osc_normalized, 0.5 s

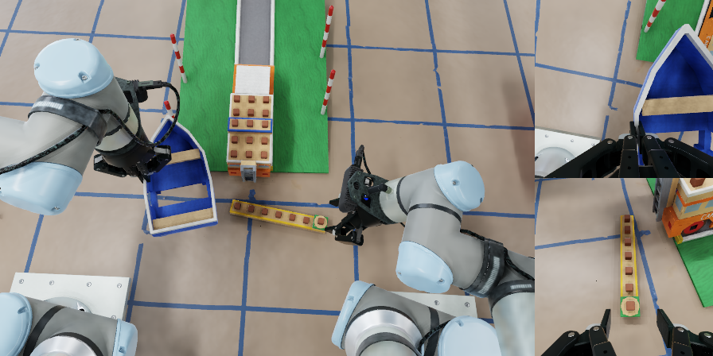R 262 -180 79, 9 48 -87, 98 -18 0, 59. L 278 187 216, 0 0 -100, 20 -98 0, 6. Camera -4 -44 900, 39 1 -92, 5 -100 1

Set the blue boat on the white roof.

[-0.002, 0.004, -0.033, 0.000, -0.003, 0.013, -0.36, 0.000, 0.000, 0.000, 0.000, 0.000, 0.000, 1.00]
